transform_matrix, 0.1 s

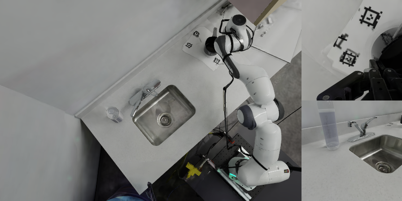R 648 -459 106, 0 -9 -100, 79 61 -5, 6. Camera 499 327 1437, 15 -14 -98, -69 -72 0
matrix: -0.610 0.793 0.003 0.648 0.789 0.607 -0.091 -0.459 -0.074 -0.053 -0.996 0.106; gripper: 0.006

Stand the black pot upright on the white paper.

matrix: -0.626 0.779 0.048 0.660 0.775 0.627 -0.073 -0.468 -0.087 -0.008 -0.996 0.105; gripper: 0.000
